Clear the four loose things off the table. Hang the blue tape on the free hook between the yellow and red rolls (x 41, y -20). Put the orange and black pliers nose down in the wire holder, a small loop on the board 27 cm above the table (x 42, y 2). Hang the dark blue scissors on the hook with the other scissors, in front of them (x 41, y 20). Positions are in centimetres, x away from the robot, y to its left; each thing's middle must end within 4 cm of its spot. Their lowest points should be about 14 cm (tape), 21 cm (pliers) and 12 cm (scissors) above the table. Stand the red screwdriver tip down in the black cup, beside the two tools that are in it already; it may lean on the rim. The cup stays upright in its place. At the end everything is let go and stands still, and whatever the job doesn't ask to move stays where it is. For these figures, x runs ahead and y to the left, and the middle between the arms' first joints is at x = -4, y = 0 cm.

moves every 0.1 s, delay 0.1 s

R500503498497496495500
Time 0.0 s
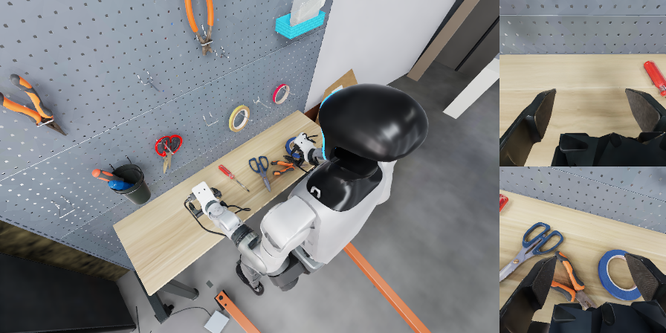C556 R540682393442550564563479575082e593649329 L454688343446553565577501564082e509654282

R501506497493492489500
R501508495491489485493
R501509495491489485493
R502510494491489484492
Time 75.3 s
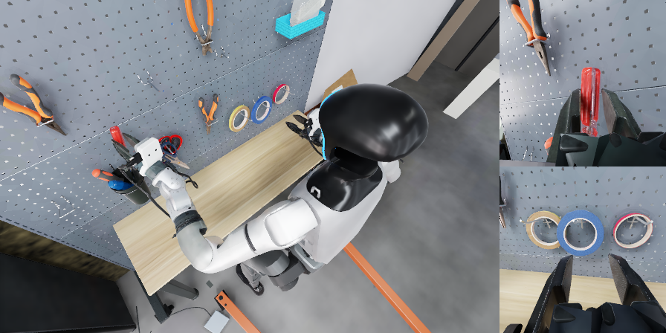C556 R537652406427501568568500573042e601642342 L418608340425457551549517586022e477630279

L498532495
L498533495
L499523497
L500521497
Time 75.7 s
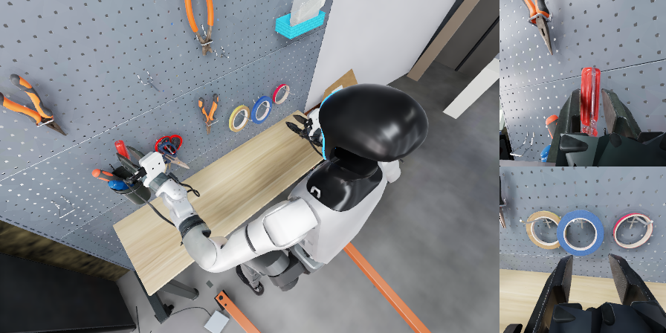C556 R537652406427501568568500573042e601642342 L417616339425457551548517586022e479634280

L500521498
L500523498
L500516499
L502512500
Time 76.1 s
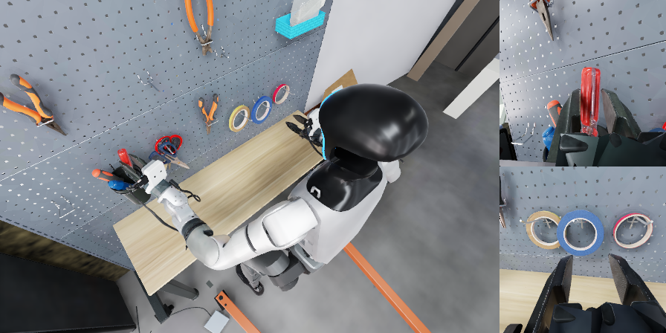C556 R537652406427501568568500573042e601642342 L417622337425457551548518586022e480636282

L502511501
L502512501
L501512502
L502511502
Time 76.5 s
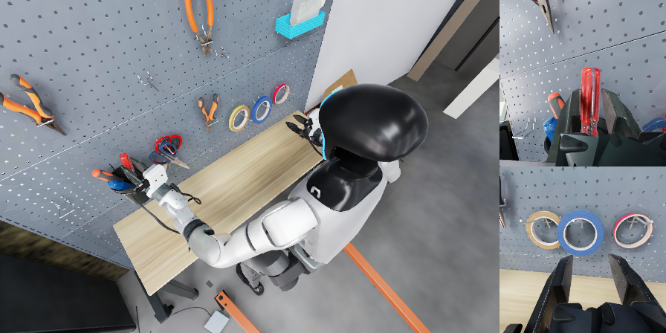C556 R537652406427501568568500573042e601642342 L416625337425457551548518586022e481637283

L502511502
L502510501
L502507502
L502504502
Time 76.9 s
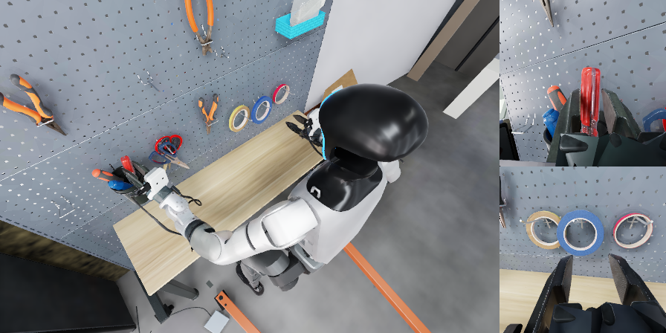C556 R537652406427501568568500573042e601642342 L416628336425457551548518586022e481638285

L503502503
L503502503
L503501503
L503502503
L503502503
L502502502
L502502503
L502502503
L503502503
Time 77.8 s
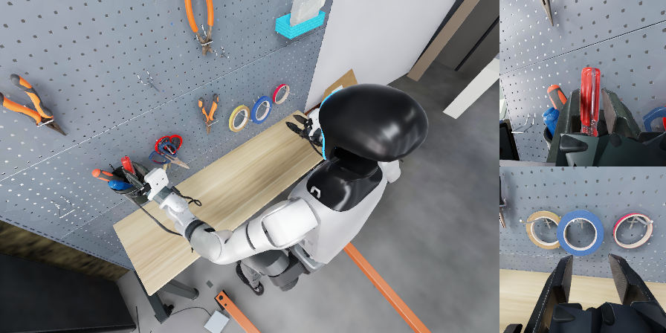C556 R537652406427501568568500573042e601642342 L416628336425457551548518586022e481638285

L503502503
L503502503
L503502503
L503502503
L503503503500501499522
L503503502500501499522
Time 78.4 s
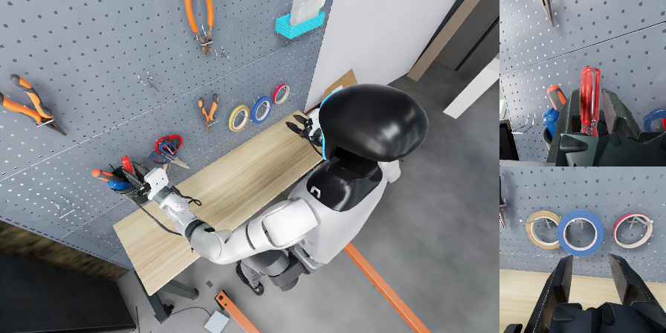C556 R537652406427501568568500573042e601642342 L416627336425457551548518586025e481638285

L503503502499501499517
L502504503
L502505502
L502505502
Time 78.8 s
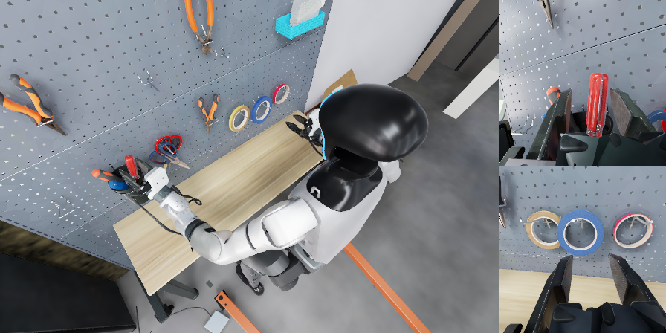C556 R537652406427501568568500573042e601642342 L416627337426456551548517586042e481638285

L502505502
L509509497
L515513492
L523517488
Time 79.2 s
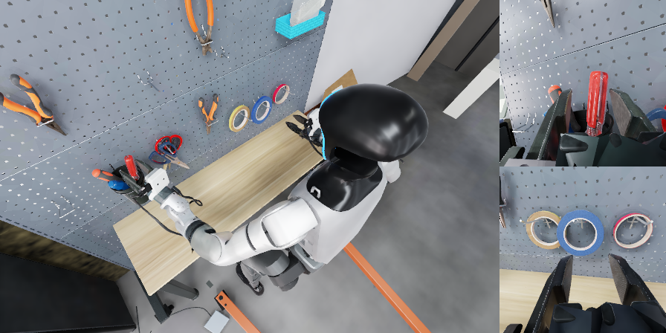C556 R537652406427501568568500573042e601642342 L419630334425457550548518586042e483639282

L525515489
L520510493
L517508495
L516509494
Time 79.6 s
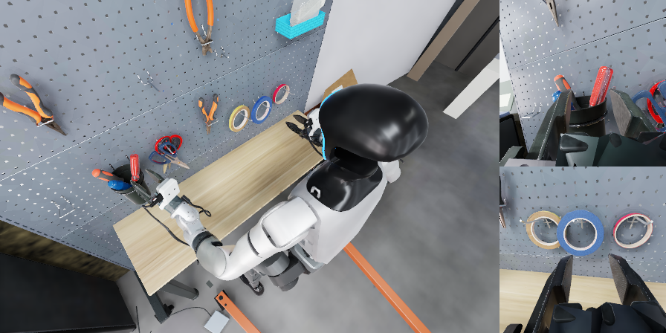C556 R537652406427501568568500573042e601642342 L425633330425457550548517586042e486640276

L516511494
L513509495
L511508496
L510509497
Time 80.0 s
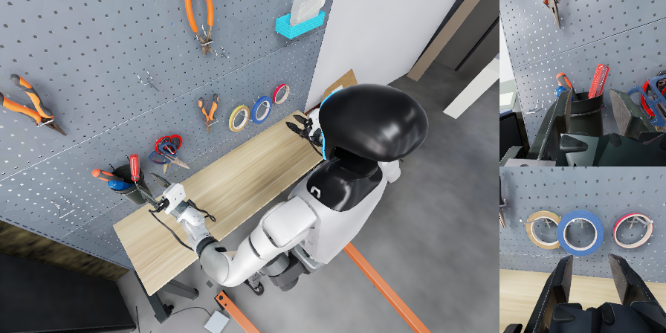C556 R537652406427501568568500573042e601642342 L428634328425456550548518586042e487641273

L510509497
L509509496
L510509496
L508508498
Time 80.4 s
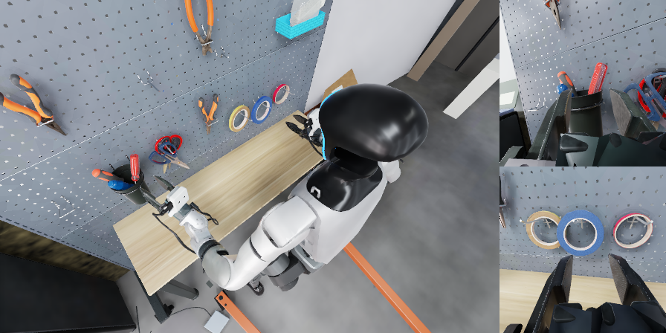C556 R537652406427501568568500573042e601642342 L430635327426456550548518586042e488641272

L505507500
L504506501
L503507500
L503507501
